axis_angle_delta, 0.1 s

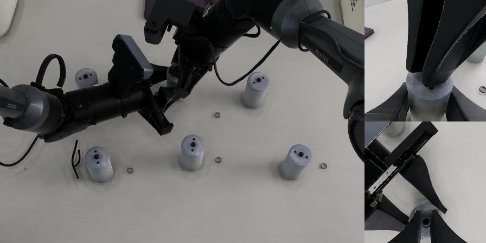R 420 -23 84, 14 40 -91, 95 -32 1, 11. L 419 -21 39, 48 -81 -33, -86 -51 0, 35. Camera -2 -6 701, 46 -3 -89, -1 -100 3

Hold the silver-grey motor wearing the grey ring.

right gripper: 1.1
left gripper: 2.6
